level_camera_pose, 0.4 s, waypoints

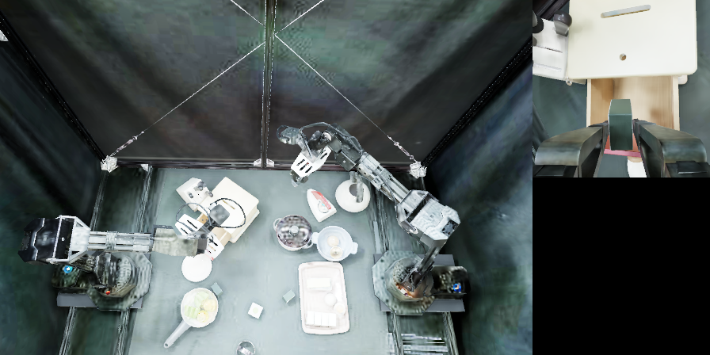R 124 972 466, -29 95 -13, -64 -29 -71, 39. L -171 1093 338, 1 89 46, 77 29 -57, 20. Camera 1232, 2 90 44, 100 -2 0
R531743367471595487436471429039 L457773335501589546577529443020

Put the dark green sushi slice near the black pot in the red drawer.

R531743367471595487436471429040 L458791345497586550576535445000
